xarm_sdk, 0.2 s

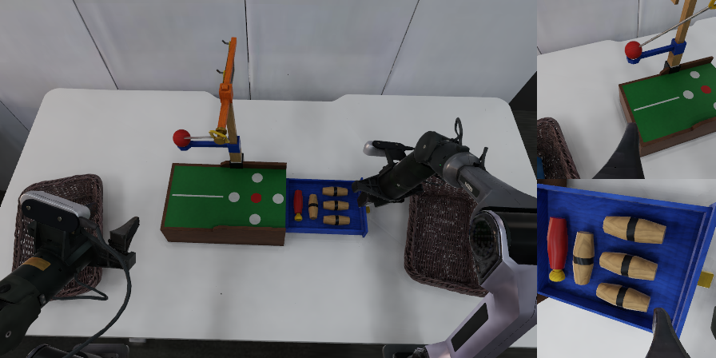R 345 -252 113, 2 32 -95, 11 -94 -31, 36. L 219 231 320, 80 -28 -53, -33 -95 0, 69. Camera -20 -15 884, 48 -1 -88, -1 -100 1
right.set_servo_cartesian([345.4, -252.0, 113.5, -161.8, -3.0, 5.8])
right.set_gripper_position(306)
left.set_servo_cartesian([219.4, 231.3, 319.6, 179.8, -58.2, -18.9])
left.set_gripper_position(595)

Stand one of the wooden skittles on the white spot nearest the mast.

right.set_servo_cartesian([339.1, -243.0, 112.9, -160.0, 4.2, -13.7])
right.set_gripper_position(304)
left.set_servo_cartesian([219.4, 231.2, 319.6, 180.0, -58.2, -19.1])
left.set_gripper_position(603)
